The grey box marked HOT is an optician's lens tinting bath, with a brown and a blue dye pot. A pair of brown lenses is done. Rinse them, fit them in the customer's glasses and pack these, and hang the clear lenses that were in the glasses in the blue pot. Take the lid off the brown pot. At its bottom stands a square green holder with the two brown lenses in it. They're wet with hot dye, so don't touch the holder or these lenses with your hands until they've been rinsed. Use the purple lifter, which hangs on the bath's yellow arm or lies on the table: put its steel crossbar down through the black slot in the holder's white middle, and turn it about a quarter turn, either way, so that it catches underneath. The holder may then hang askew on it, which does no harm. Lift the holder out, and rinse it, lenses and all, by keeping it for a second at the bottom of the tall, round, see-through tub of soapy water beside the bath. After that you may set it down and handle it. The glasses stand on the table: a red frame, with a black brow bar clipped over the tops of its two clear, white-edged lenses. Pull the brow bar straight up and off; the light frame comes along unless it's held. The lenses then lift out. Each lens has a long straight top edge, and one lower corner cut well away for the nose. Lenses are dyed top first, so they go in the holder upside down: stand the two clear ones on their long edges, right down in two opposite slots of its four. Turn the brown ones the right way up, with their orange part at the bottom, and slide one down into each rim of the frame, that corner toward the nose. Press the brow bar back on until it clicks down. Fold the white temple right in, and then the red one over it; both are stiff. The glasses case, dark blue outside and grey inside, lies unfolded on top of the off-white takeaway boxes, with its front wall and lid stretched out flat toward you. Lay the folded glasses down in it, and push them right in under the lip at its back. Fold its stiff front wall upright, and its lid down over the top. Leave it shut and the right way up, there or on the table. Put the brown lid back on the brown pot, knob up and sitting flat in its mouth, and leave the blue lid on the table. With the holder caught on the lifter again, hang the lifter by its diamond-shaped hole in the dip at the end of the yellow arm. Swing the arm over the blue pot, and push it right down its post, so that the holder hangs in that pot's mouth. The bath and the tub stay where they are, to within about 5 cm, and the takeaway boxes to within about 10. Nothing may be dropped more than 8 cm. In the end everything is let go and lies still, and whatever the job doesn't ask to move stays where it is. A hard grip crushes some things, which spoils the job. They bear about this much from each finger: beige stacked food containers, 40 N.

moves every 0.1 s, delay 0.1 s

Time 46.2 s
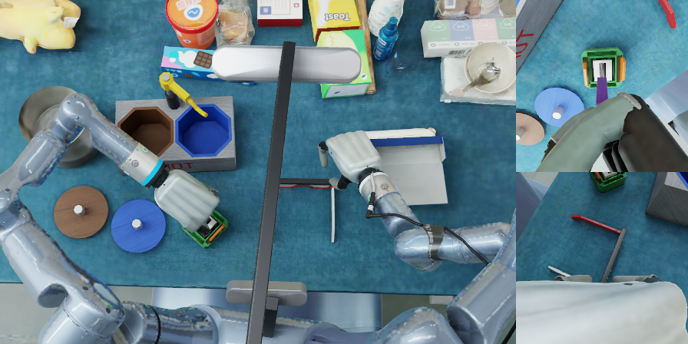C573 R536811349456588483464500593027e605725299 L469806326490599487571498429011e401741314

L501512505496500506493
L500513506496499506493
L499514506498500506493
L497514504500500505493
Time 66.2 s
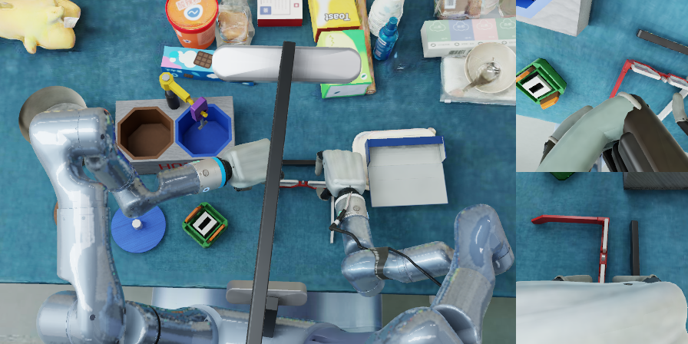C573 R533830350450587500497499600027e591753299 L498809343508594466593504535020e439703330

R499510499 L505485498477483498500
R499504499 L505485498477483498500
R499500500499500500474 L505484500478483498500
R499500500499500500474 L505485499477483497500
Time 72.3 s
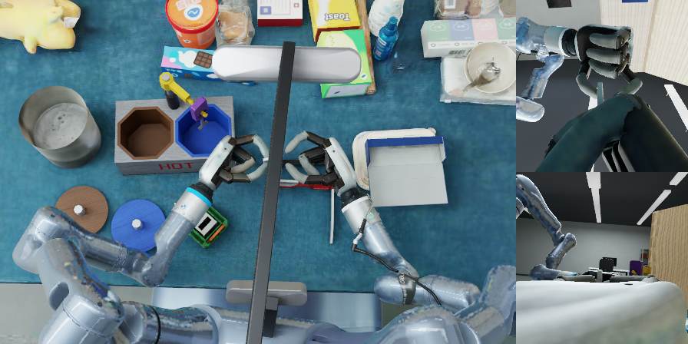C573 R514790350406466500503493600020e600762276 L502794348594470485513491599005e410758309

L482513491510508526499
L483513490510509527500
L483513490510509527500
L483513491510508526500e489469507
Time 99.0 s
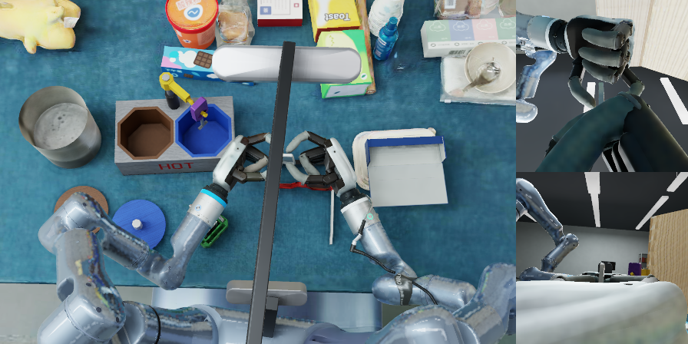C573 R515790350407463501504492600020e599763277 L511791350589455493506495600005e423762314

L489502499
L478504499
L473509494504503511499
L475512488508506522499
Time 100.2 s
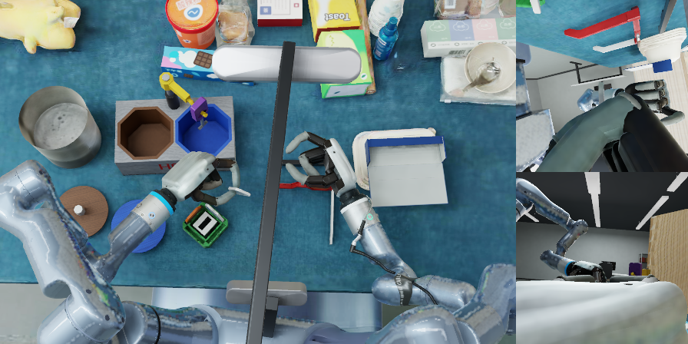C573 R515790350407463501504492600020e599763277 L486804336586539468541483590005e409736321

L477514484509508526499
L477513485509508526499
L477513485509508526499
L478512485509507525499
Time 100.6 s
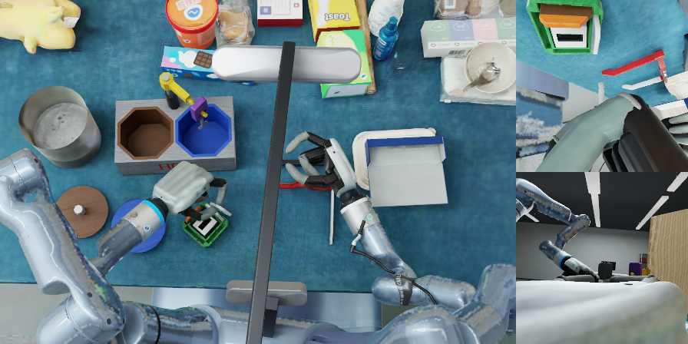C573 R515790350407463501504492600020e599763277 L475811328556577468559490580005e410730324

L478513497509507525499
L479514508509507525499
L482511515508506521499
L488509515505504516499
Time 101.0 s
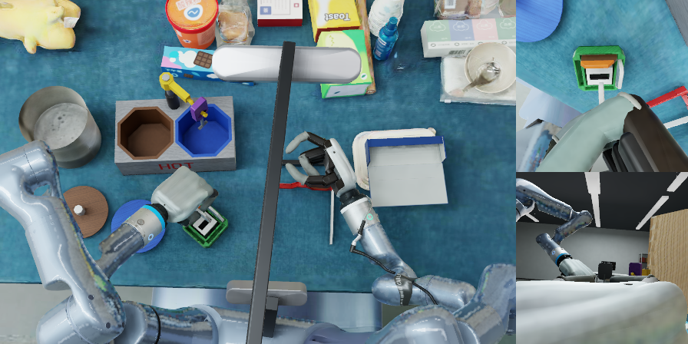C573 R515790350407463501504492600020e599763277 L468815331528593475568499574005e414730325

L493513486503502509499
L496517457501501504499e487553482
L499517464e487541483
L500512490
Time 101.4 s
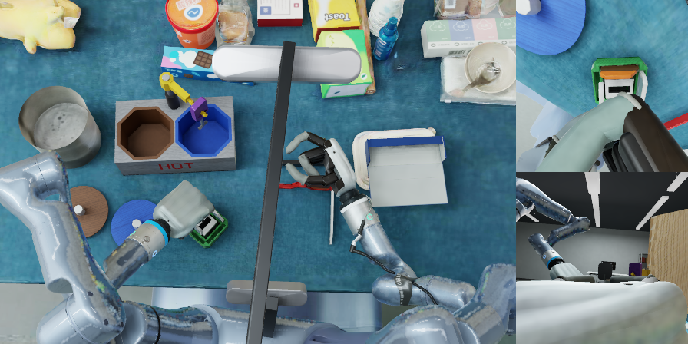C573 R515790350407463501504492600020e599763277 L466821321519595476570504571005e415738324

L499506502
L499502500
hold
hold
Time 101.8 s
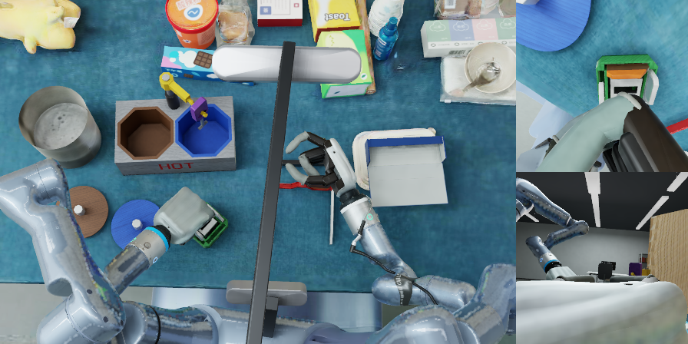C573 R515790350407463501504492600020e599763277 L466823322519595477570503572005e414741322

L499505500
L499510500
L500513499
L500513499
L500513499
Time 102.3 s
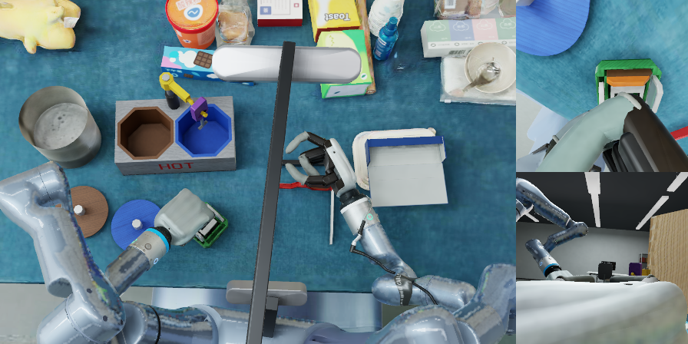C573 R515790350407463501504492600020e599763277 L466827322519595477570503572005e414743322

L500513499
L500507500
L500502500
L500500500500500500525
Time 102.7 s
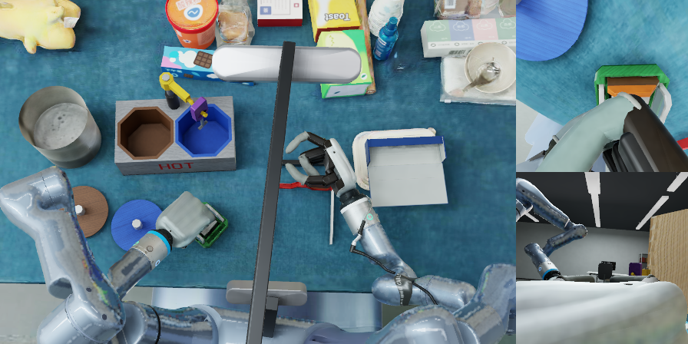C573 R515790350407463501504492600020e599763277 L466830322519595477569503572005e414745321

L500500500500500500525
L499500500500500500516
L499501500500500500505
hold
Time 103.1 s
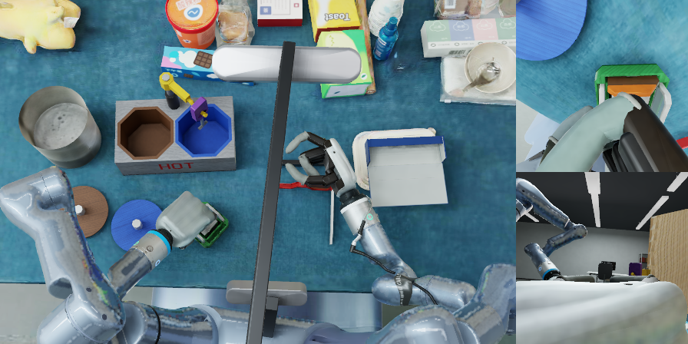C573 R515790350407463501504492600020e599763277 L466830322520595477569503572019e414745321

hold
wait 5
L499491500
L499481500
L501478504503507499500
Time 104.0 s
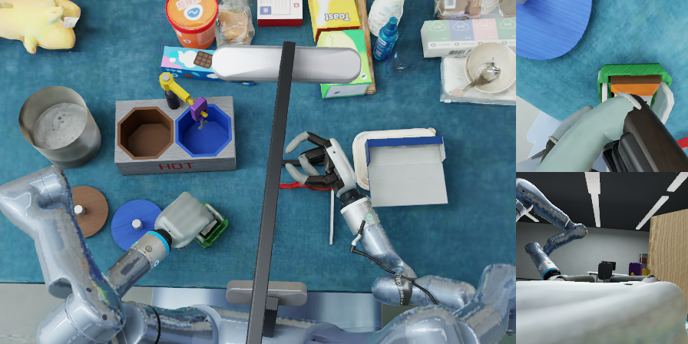C573 R515790350407463501504492600020e599763277 L465826321518595476571504571020e414741322

L502482507505514499500
L502490508506523500500
L503494509507530500500
L501496509508532500500
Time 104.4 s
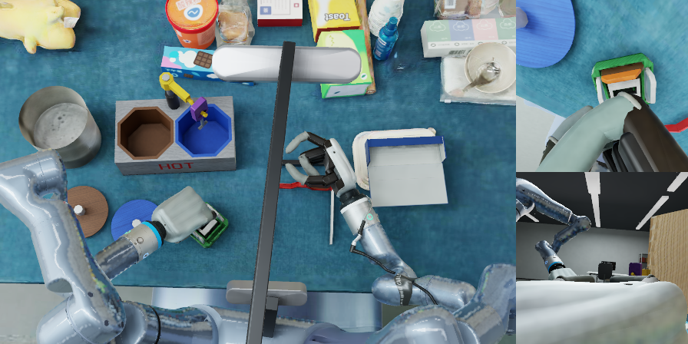C573 R515790350407463501504492600020e599763277 L465823324512597478587500549020e416733326

L502497508507532500500
L503497507507532500500
L503497507508533500500
L503497506507533500500
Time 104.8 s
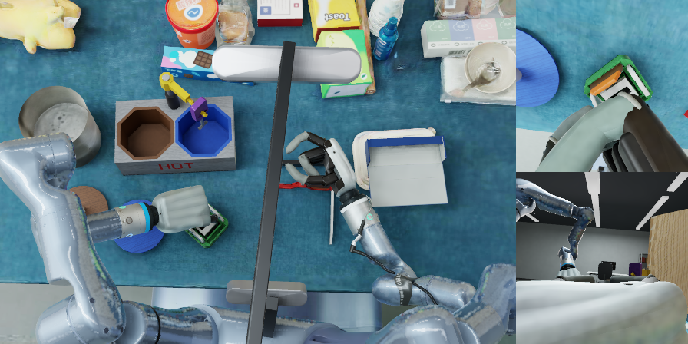C573 R515790350407463501504492600020e599763277 L464823328503599485600498507020e422725329

L504497506507532500500
L504497505507532499500e512501503
L503497503506533499500e511505503
L503497504506533499500
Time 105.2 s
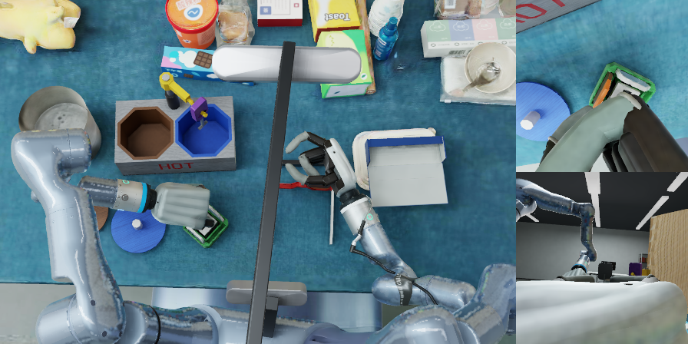C573 R515790350407463501504492600020e599763277 L464823332497600495593500462020e428726331

L504497503506532499500
L503498500504524500500
L503498498502517500500
L502498497500509499500
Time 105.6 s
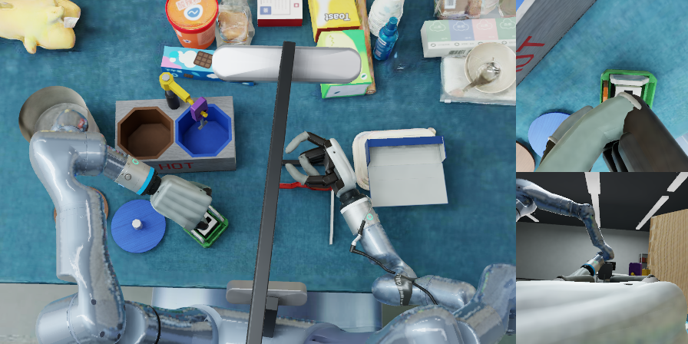C573 R515790350407463501504492600020e599763277 L465823334497600503574505433020e432729331

L502498496499503499500
L501499496
L501499497
L501499498
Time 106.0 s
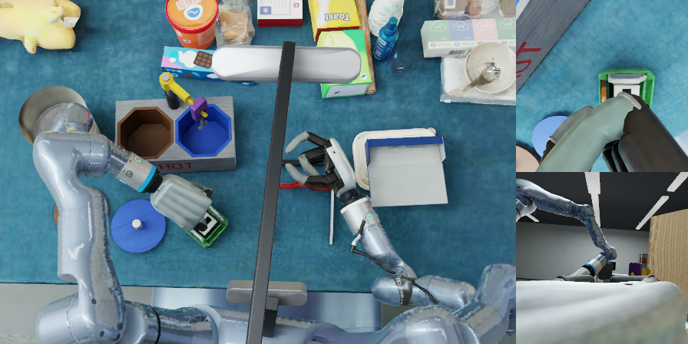C573 R515790350407463501504492600020e599763277 L465823333497600503573504432020e432730331

L501499498
L501499498
L501499499
hold
hold
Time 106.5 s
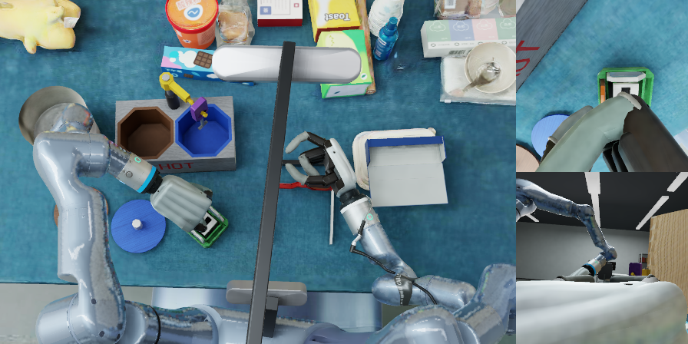C573 R515790350407463501504492600020e599763277 L465823333497600502573504431020e432731331

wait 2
L500505500
L500510500
L500514499
L500514500
L500514499
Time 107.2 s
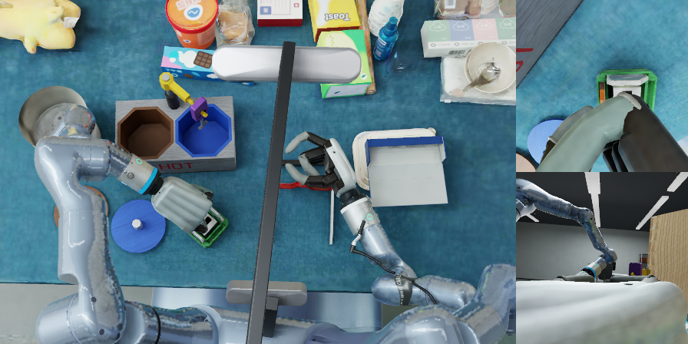C573 R515790350407463501504492600020e599763277 L465827333497600503572504431020e431735330

L500513499
L500508500
L501503500
L500503500500500500478
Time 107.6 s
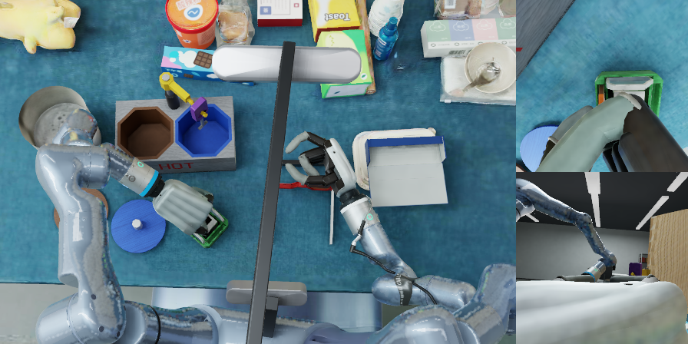C573 R515790350407463501504492600021e599763277 L465830333498600502573503431020e431738329

L500503500500500500478
L500501500500499500494
hold
hold
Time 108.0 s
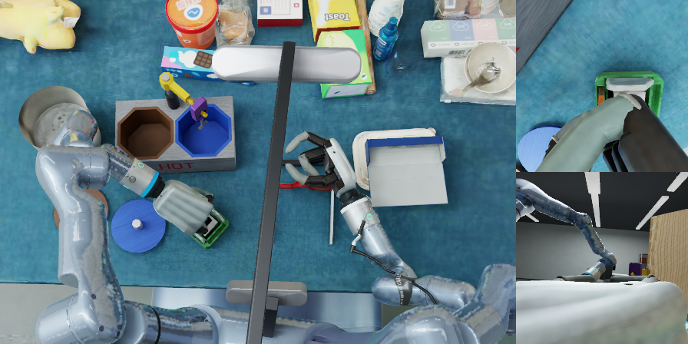C573 R515790350407463501504492600021e599762277 L465830333498600502573503432004e431738329

hold
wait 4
R507499500 L499494500
R514498499 L499487500
R519497500 L500475501
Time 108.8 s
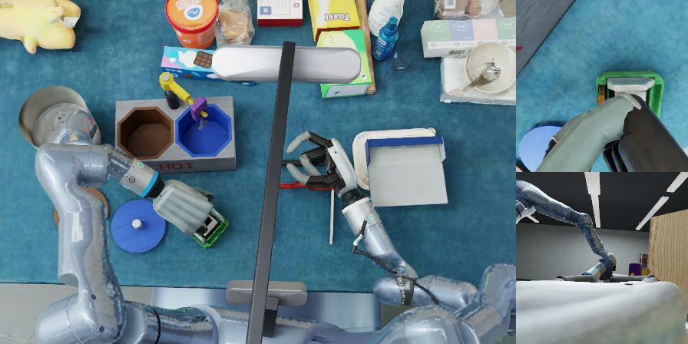C573 R517790350407462501504492600021e600761277 L465828333498600503573503432004e431735330

R519497500 L500468500
R512498500 L508469501496492502500
R504500499 L515473500491483505500
L521479503489477506500
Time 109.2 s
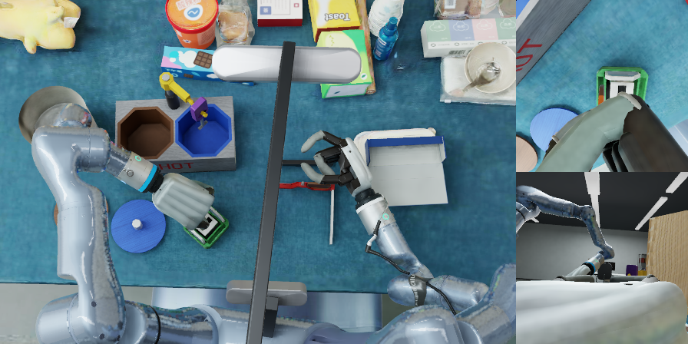C573 R522789350407462501504492600021e603759277 L468817332494600495581502441004e435722332

L524483504489475506500
L524485503488474506500
L525485503488474506500
L525485504488474506500
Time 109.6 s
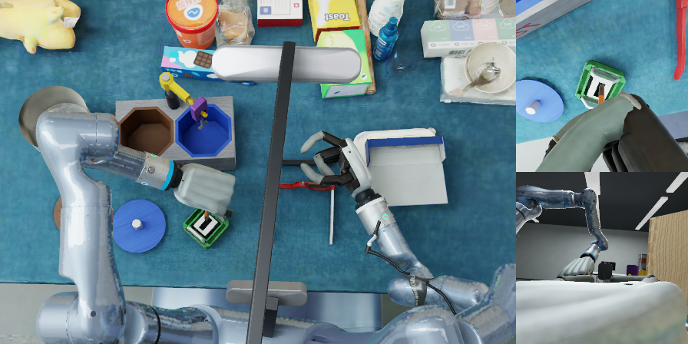C573 R522789349407462501504492600021e603759276 L477811332490596474597504475004e441709331

L525485504488474506500
L524485504488473506500
L524485504488473506500
L523486507488474506500
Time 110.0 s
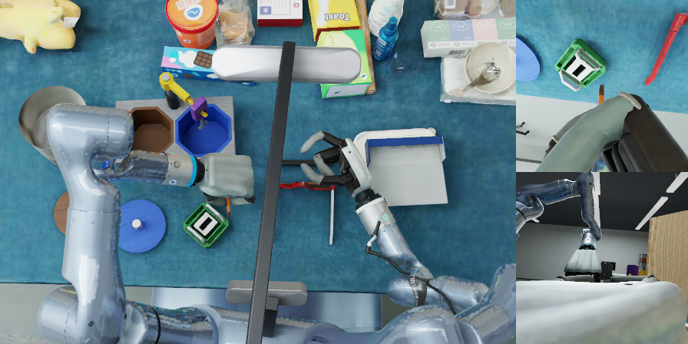C573 R522789349407463501504492600021e603759276 L486806333495588453598513513004e448697328

L522486509488474506500e519471483
L518488509489477495500e495491496
L514490508491480484500
L509493508490479479500
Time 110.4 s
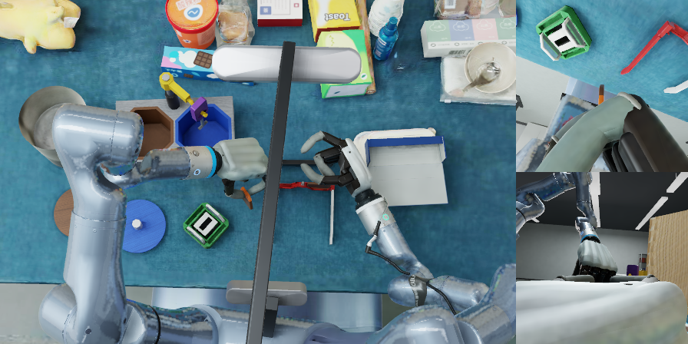C573 R522789349407463501504492600021e603759276 L493801336517578440590513542004e449694326

L511492508490479478500
L510492510490479478500
L509492510490480478500
L508493511490480478500
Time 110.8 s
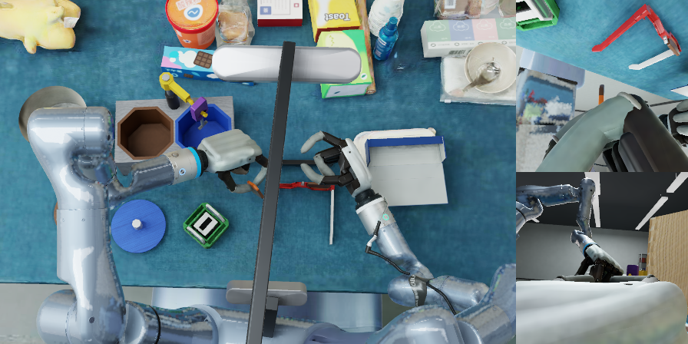C573 R522789349407463501504492600021e603759276 L497799339556558440575496566004e438706330

L509493511490479478500
L509492512490479478500
L508492512490479478500
L508492512490479478500
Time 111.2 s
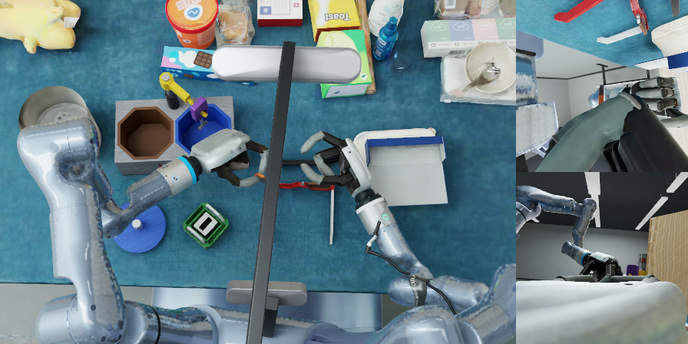C573 R522789349407463501504492600021e603759276 L501796344584528454550489586004e429722331

L508492511490479478500
L508492512490479478500e488545488
L507492512490479478500e492545485
L510492510492483482500
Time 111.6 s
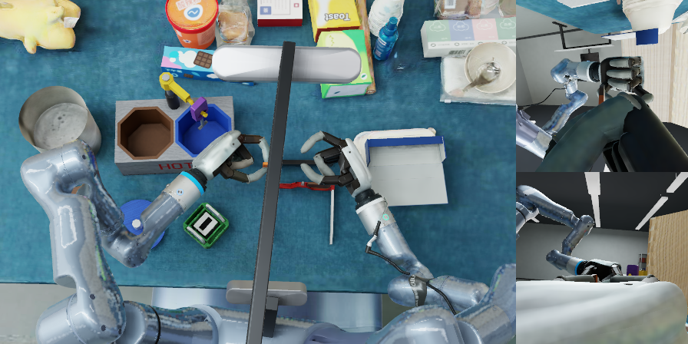C573 R522789349407463501504492600021e603759276 L505793348598495479520493598004e426739328

L515493508494486486500
L514494505497492492500
L511496502499497497500
L505496502
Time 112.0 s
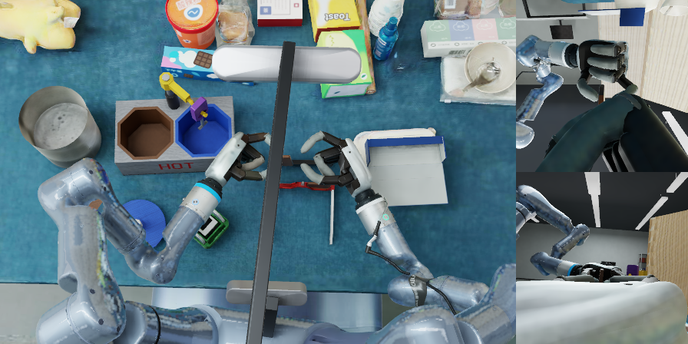C573 R522789349407463501504492600021e603759276 L510792350598482492508497600004e428748325

L502497501
hold
hold
hold
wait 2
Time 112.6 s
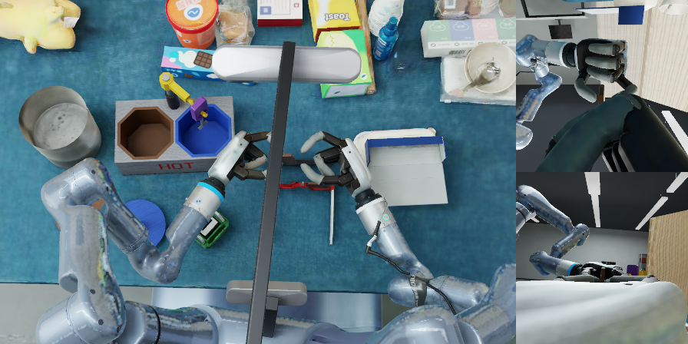C573 R522789349407463501504492600021e603759276 L511791350598482492507497600004e429748325

hold
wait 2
R493501500500500499500
R485502500
R481503501499499500500
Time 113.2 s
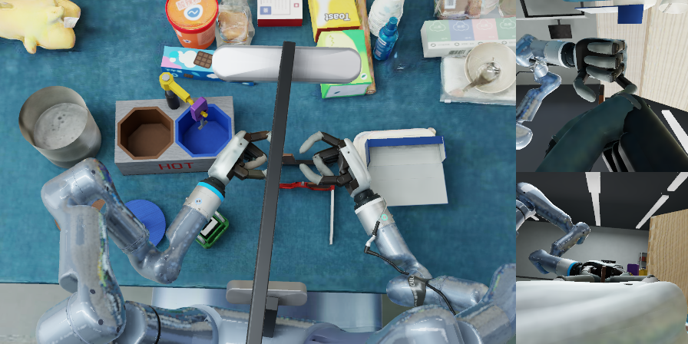C573 R519789349407464501504492600021e602760277 L511791350598482492507497600004e429748325

R481503501
R489502501
R496501501
R500501502499500499476
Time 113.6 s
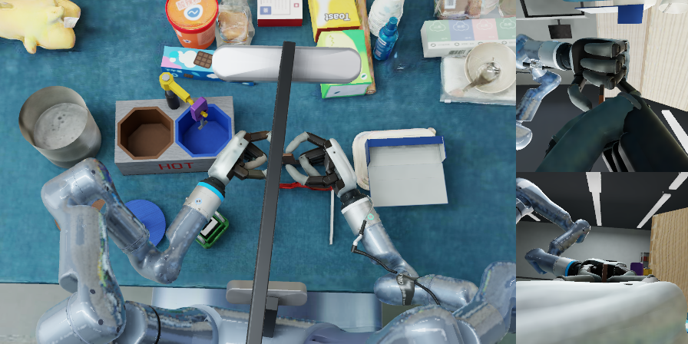C573 R515790349407464500503492600021e600762278 L511791350598482492507497600004e429748325

R499501501499500499476
R500500501500500500494
hold
hold
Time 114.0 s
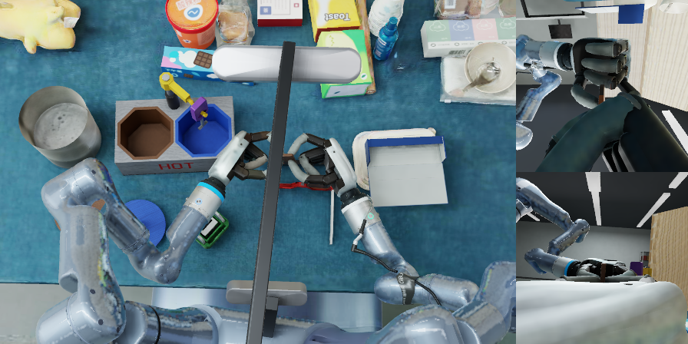C573 R514790350407464500503493600004e600761278 L511791350598482492507497600004e429748325

hold
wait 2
L500500500500500500526
L500500500500500500526
L500500500500500500516
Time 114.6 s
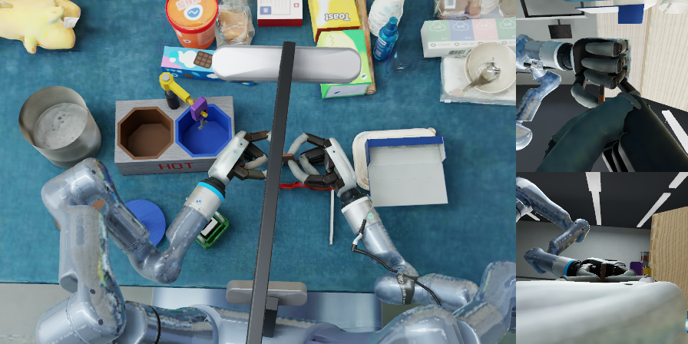C573 R515790350407464500503493600004e600761278 L511791350598482492507497600018e429748325

L500500500500500500505
hold
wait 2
R510500500500500499499
R521499500500500498499
